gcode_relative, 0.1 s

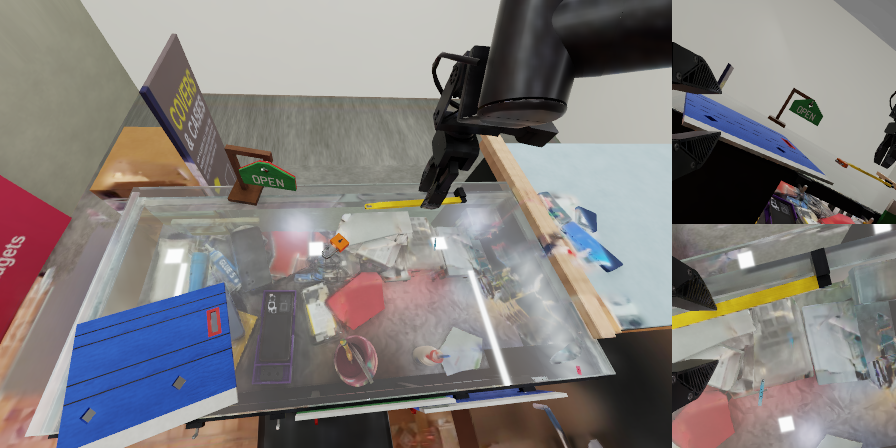R 465 -228 241, -7 -2 -100, -97 21 7, 45. L 29 374 201, 94 -34 0, -17 -47 -87, 35. Camera 164 26 656, 50 -10 -86, -8 -99 7

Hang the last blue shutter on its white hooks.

T1 G91 G1 X4.8 Y0.9 Z-0.4 A-0.1 B-0.7 C2.1 S45.3
T2 G91 G1 X-0.4 Y0.2 Z-0.3 A0.0 B0.0 C0.0 S35.6
